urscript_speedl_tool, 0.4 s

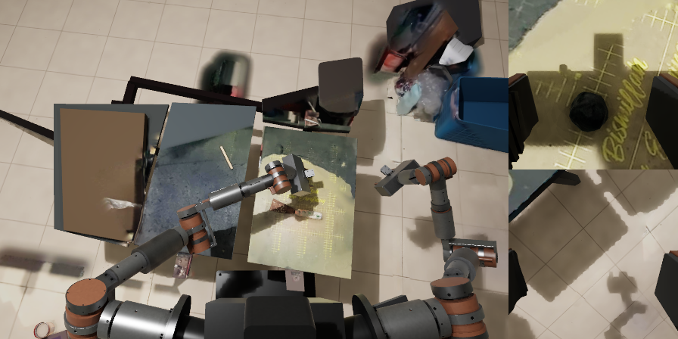R 487 1227 377, 0 96 27, 76 -17 62, 72. L 198 1287 395, 52 85 11, 22 0 -98, 58. Camera 1346, -1 95 32, 100 1 0

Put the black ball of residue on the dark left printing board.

speedl(in_tool([0.000, 0.000, 0.000, 0.00, 0.00, 0.00]), a=5) # right
rq_move(1) # right
speedl(in_tool([-0.020, -0.008, 0.040, -0.01, 0.00, 0.02]), a=5) # left
rq_move(61) # left
